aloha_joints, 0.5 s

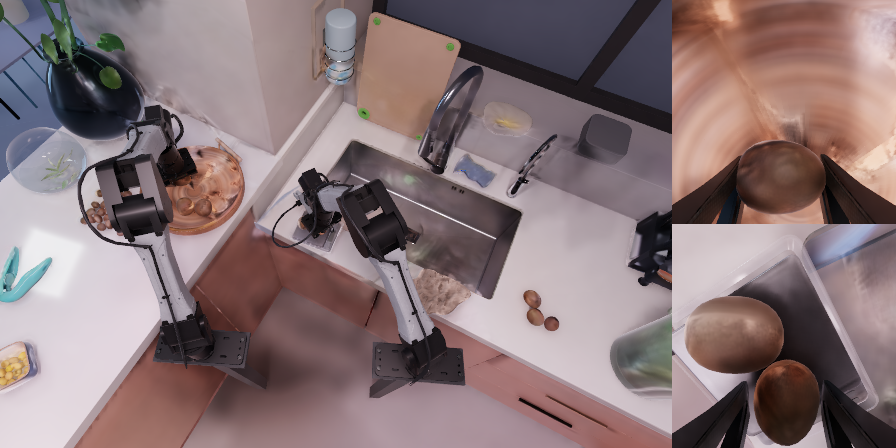R joints 34 142 91 -29 -1 -8, 388 14 42, 13 11 -99, 67 -74 1, 51. L joints 18 129 100 -51 -3 -16, 445 408 171, 15 10 -98, 57 -82 0, 50. Camera -141 -50 1094, 46 1 -89, 7 -100 2
[0.321, 2.257, 1.751, -0.895, -0.046, -0.284, 0.51, 0.592, 2.480, 1.591, -0.512, -0.019, -0.139, 0.52]

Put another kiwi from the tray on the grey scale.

[0.319, 2.200, 1.822, -0.998, -0.048, -0.282, 0.49, 0.583, 2.334, 1.572, -0.608, -0.021, -0.145, 0.57]
